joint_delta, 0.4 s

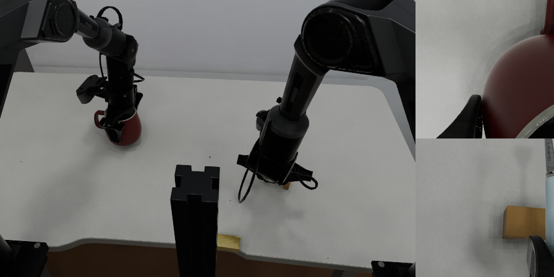R joints 51 128 -42 80 -35 -16, 294 -134 73, 60 -18 -78, -27 -96 2, 12. L joints -11 145 -97 9 49 -99, 439 234 51, 0 11 -99, 98 -18 -2, 91. Camera -214 -17 653, 72 4 -70, 6 -100 0

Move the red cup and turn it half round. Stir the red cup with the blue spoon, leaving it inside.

R500490505511511487488 L500478499497507503459
